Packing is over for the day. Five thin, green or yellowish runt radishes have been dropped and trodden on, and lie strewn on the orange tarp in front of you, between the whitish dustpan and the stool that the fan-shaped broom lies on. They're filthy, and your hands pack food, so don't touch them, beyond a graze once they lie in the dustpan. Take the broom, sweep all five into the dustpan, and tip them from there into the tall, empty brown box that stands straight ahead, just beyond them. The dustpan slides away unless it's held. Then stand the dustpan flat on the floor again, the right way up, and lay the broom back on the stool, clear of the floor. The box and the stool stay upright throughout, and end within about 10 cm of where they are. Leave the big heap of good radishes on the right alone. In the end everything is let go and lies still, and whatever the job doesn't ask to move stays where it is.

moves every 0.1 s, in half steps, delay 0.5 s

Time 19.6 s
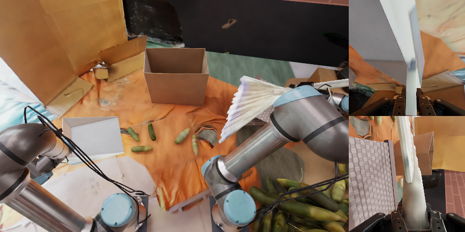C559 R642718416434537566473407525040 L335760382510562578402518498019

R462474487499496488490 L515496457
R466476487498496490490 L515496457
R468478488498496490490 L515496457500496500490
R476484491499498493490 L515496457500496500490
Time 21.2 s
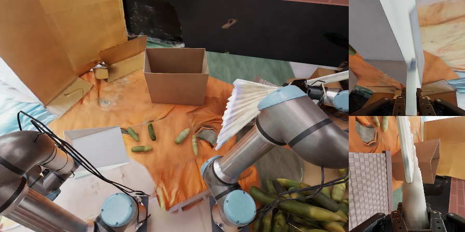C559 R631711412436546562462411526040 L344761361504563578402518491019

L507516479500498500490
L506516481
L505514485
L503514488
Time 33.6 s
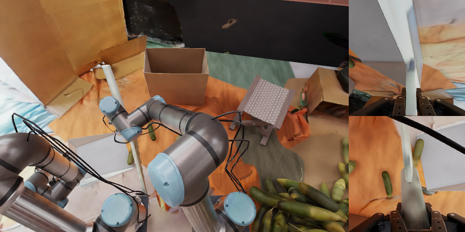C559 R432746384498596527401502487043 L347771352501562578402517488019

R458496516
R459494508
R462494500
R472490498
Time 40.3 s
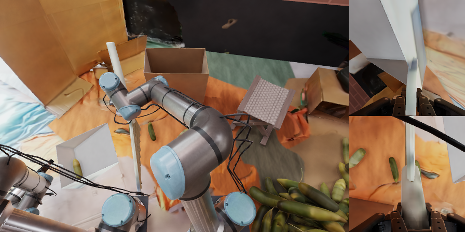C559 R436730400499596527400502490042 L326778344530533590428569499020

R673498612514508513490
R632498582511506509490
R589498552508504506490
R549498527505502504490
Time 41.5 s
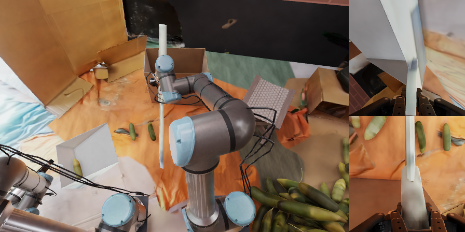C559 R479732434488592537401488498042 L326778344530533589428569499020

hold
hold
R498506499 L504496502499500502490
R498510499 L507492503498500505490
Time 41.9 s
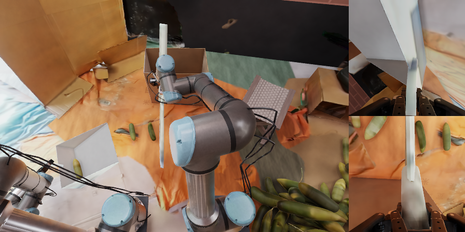C559 R479732434488592537401488498042 L326778344530533589428569498019

R500518500 L515484507494500513490
R500524500 L520476509492500518490
R500528500 L524472511491500520490
R500530500 L525466512492500523490
R500532500 L527464512491500524490
R500532500 L526462514492500527490
R500534500 L527464517492500527490
R500536500 L528464520492500527490
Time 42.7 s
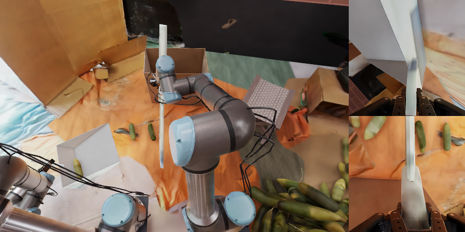C559 R479733434488592537401488498042 L327777344529536589425566497020

R500534500 L527466519493500525490
R500534500 L521472527494502522490
R500536500 L515476533495504520490
R500532500498500499490 L510482535495504515490
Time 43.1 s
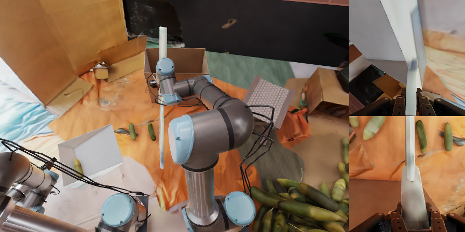C559 R479736434488592537401488498042 L331774346525543587419559494019

R498532499 L507486543497506512490
R498530499 L503488546498506510490
R496530498 L500490548498508508490
R492524498 L499490550500508509490
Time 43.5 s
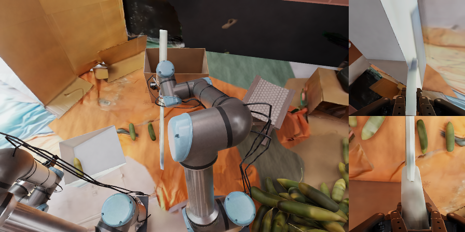C559 R479740434488592537401488498042 L334771348521548585414550492019

R487520499 L498490552500508509490
R483516499 L498490552501508507490
R478512499 L498492552501508507490
R476506500 L498494552499508506490
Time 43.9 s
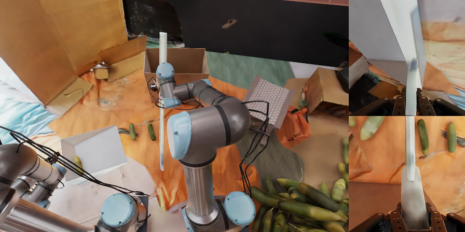C559 R478743434488592536401488498042 L335770352520551584411546493019

R473504501 L498496552499508506490
R471502502500498500490 L498496552499508506490
R471502500 L498496552499508506490
R471502500 L498496552499508506490
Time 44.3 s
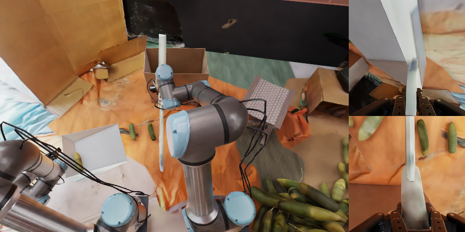C559 R477746433488593536401488498042 L335770358521552583410543496019

R471502500 L498496552499508506490
R471502500 L500496553498508508490
R471502500 L501496551501508507490
R471502500 L501496551501508507490
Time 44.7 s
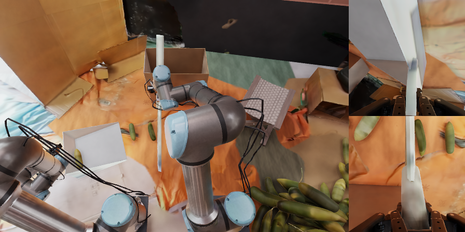C559 R474746433488593536401488498042 L335770364522553582408540499019

R470502499 L501496551501508507490
R471502500 L499496550499508506490
R470502499500498500490 L499496550498508508490
R470502499 L501496551498508508490
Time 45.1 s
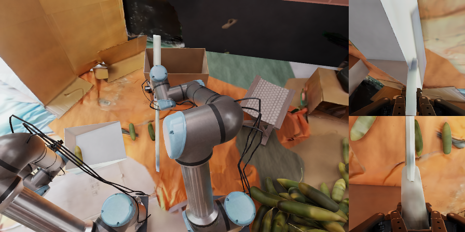C559 R470746433488593536401488497042 L335770370523554581407538501019

R471502500 L501496551498508508490
R471502500 L501496551499508506490
R471502500 L500496553499508506490
R471502500 L499496550501508507490
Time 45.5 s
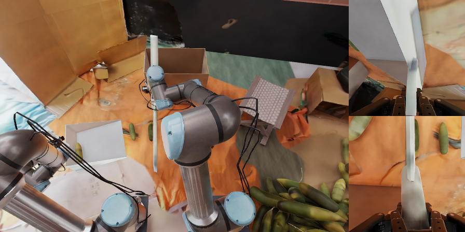C559 R467746433488593536401488497042 L335770375524555580407535504019

R470502499 L499496550501510507490
R470502499 L501496551501510507490
R470502499 L501496551499510506490
R470502499500498500490 L501498551499508506490
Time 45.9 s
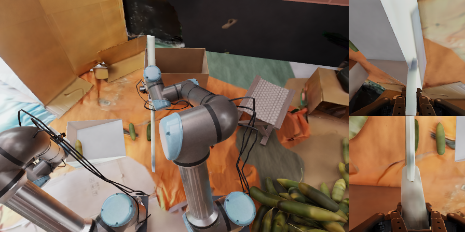C559 R463746433488593536401488496042 L335770381525557578406533507019

R470502499 L501498551498508508490
R471502500 L499498550499508506490
R467502500 L504498550499508511490
R463502499 L509500548499508513490
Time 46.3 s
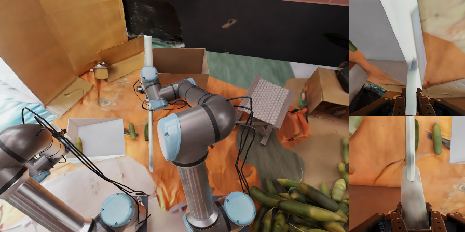C559 R460746432488593536401488496042 L335770387527558577405530510019

R471502500 L509498537499506511490
R467502500 L515500529500504515490
R465502499 L519502520499504517490
R459502499 L518500515500502515490
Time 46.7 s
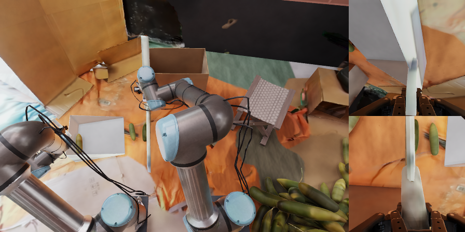C559 R456746432487593536401488495042 L335771393527559576405528513019

R455502497500498500490 L516498509500502513490
R457502498 L510494507500500509490
R457502498 L505494504502500505490
R455502497 L503492503
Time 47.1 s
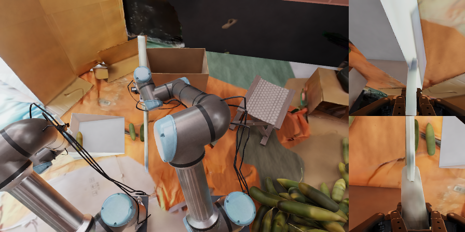C559 R452746432487593536401488495042 L337771397527561575404523515019

R455502497 L501492503
R452502498 L500492504
R452502498 L500492504
R452502498 L498492504
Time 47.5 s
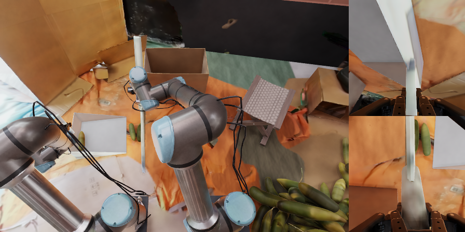C559 R447746432487593536401488494042 L338772398524563574403518515019

R452502498 L499494502
R453502496
R453502496
R453502496
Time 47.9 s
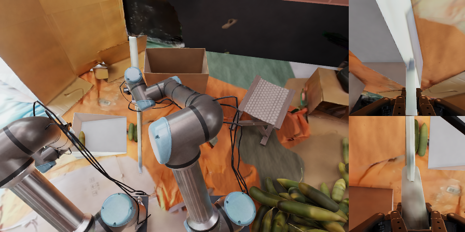C559 R442746431487593536401488494042 L339772398523563574403518515019

R452502495500498500490
R452502495
R452500495
R451500497
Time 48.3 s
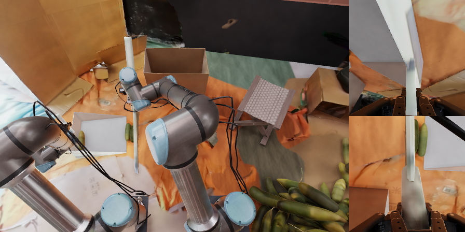C559 R436746431487593536401488494042 L339771398523563575403517516019

R453500496
R453498496
R453498496
R453498496
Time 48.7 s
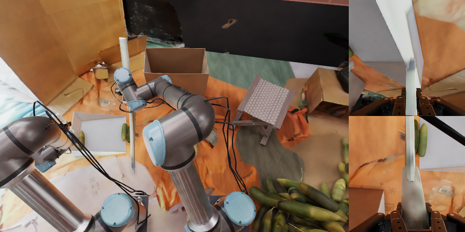C559 R431746430487593536401488494042 L339771399523562575403517516019

R452496495
R453494496
R464494497
R472494498
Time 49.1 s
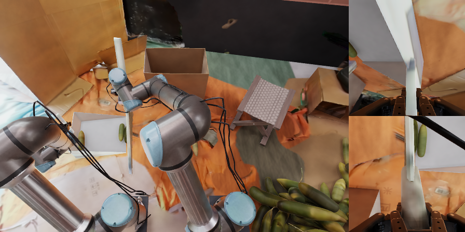C559 R425746430487593536401489493042 L339771398523562575403517516019

R494490499
R512488503
R516488503
R526484505
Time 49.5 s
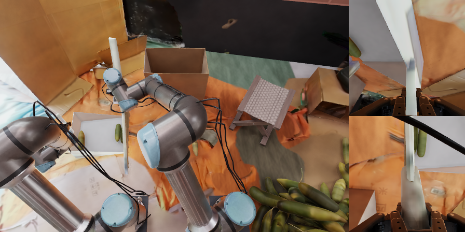C559 R419745429487593535401489493042 L339771398523563575403517516019

R535482505 L499500502
R540480505 L497500501
R542478504 L489500499502500492490
R542476504 L481502498501500487490
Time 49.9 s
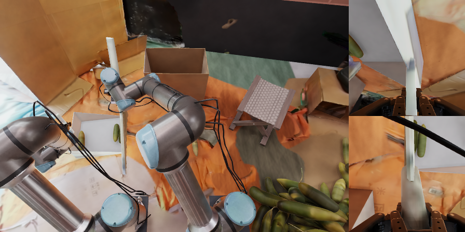C559 R418744429487593535401489493042 L339771398523563574403517515019

R542474504 L475502497502500481490
R539472500 L467502496502500477490
R537468495 L460502495504500473490
R535468492 L456502495503500469490
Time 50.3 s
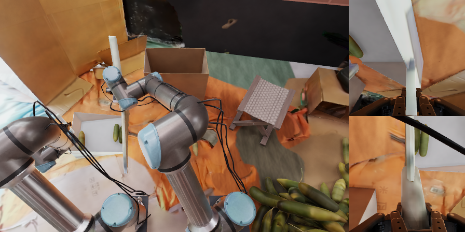C559 R421742429487593535401489493042 L339771398523563574403517516019

R532466488 L452504494504500467490
R530464487 L452504494505500465490
R531464486 L452506494505500465490
R525472489 L463504494504500473490
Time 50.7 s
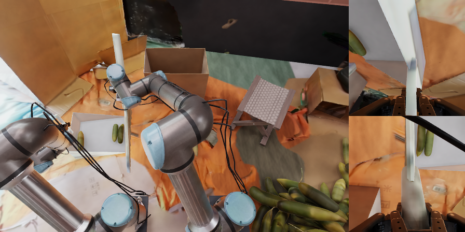C559 R426739429487593535401489493042 L336772398527561575404524516019

R522476490 L465506495504500473490
R517480492 L467508496503500475490
R516482494 L467510496503500475490
R514482493 L467510496503500475490
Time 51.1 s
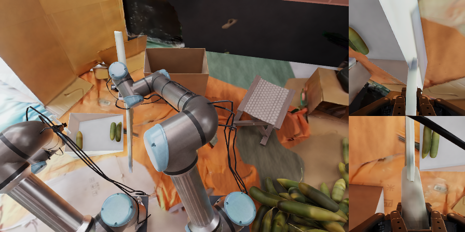C559 R430735428487593535401489493042 L331773398535555576408536516020

R511488496 L476508495502500481490
R508492497 L477508496501498483490
R507496499 L480510495501498483490
R504498500 L480510495501498483490
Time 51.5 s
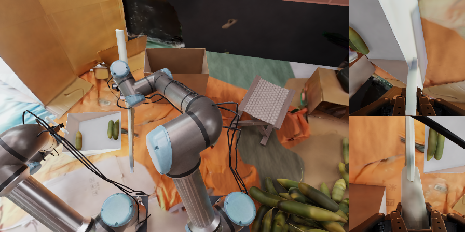C559 R432732427487593536401489493042 L327773397542550576413546517020

R504498500 L480510495501500483490
L480510495500500485490
L482510496502500486490
L484510497501500487490
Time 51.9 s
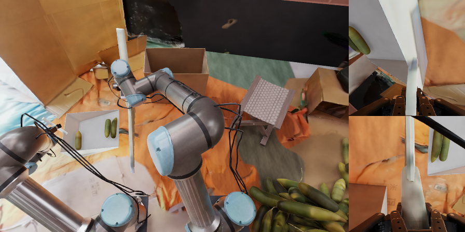C559 R433730426487593536401489493042 L323774397546545577417553518020

L486508496501500489490
L488508497501500489490
L488508497500500491490
L490508498500500491490
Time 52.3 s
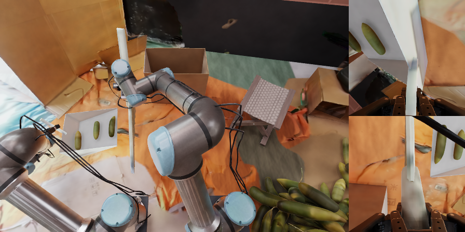C559 R434730426487593535401489493042 L321775397548541577421559518020

L491508496500500491490
L491508496500500491490
L493508497501500494490
L493508497501500494490
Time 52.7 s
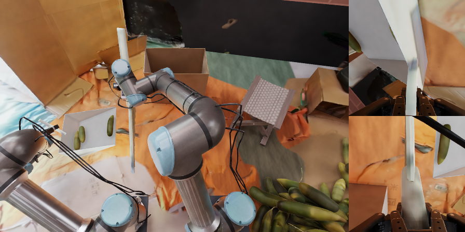C559 R434730426487593535401488493042 L319776397550538577424562519020

L493508497501498494490
L493508497501498494490
L493508497499498493490
L493508497499500493490
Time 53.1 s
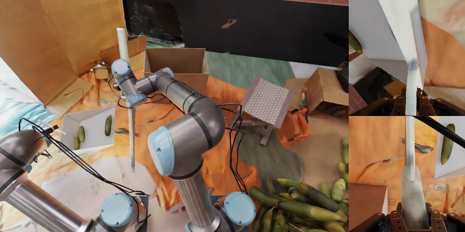C559 R434730426487593535401488493042 L318776396552537577426564519020

L493508497499500493490
L495506498
L495506498
L495506498500500496490
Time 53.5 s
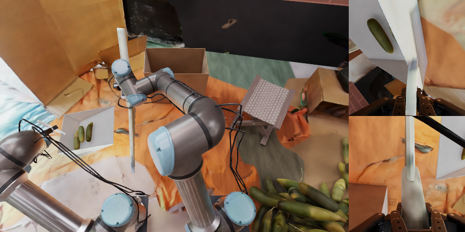C559 R434730426487593535401488493042 L318777396552535578427566519020

L495506498
L496506498
L497504497
L499504497
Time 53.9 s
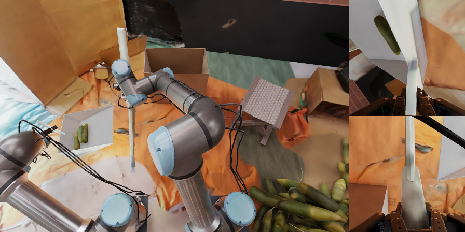C559 R434730426487593535401488493042 L317777396553534578429568519020

L499504497
L499504497
L499504497
hold
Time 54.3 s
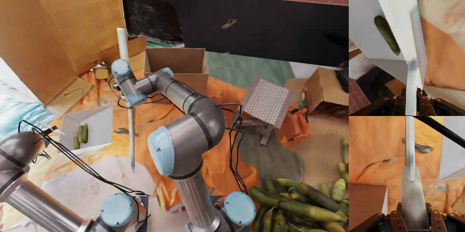C559 R434730426487593535401488493042 L316778396554533578430569519019

hold
hold
R517498506500502500490
R567490517498506499490
